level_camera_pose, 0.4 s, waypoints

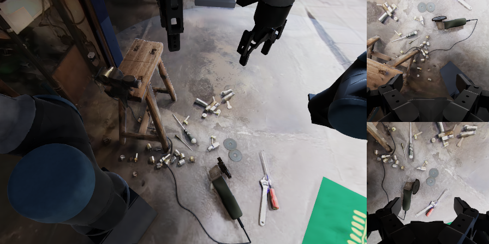R 213 335 457, 1 100 1, 83 -1 55, 85. L -28 201 347, 0 100 -2, 22 -2 -97, 85. Camera 506, 0 83 55, 100 0 0
R553584364501600501583499555085 L493550337500600498522498403085

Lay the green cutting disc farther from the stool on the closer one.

R556625360501600500583499555085
